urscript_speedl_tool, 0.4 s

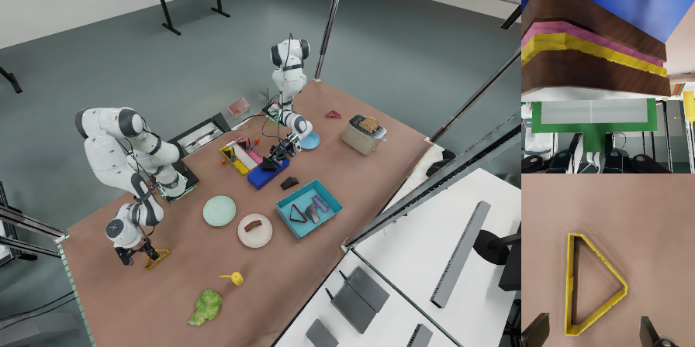R -563 1131 260, 1 100 0, -73 0 68, 84. L 70 1061 809, -74 28 -62, 64 0 -77, 22. Camera 1204, 0 83 55, 100 0 0

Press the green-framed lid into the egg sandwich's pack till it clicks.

speedl(in_tool([0.000, 0.000, 0.000, 0.00, 0.00, 0.00]), a=5) # right
rq_move(0) # right
speedl(in_tool([0.015, 0.000, 0.003, 0.00, 0.00, 0.00]), a=5) # left
rq_move(254) # left
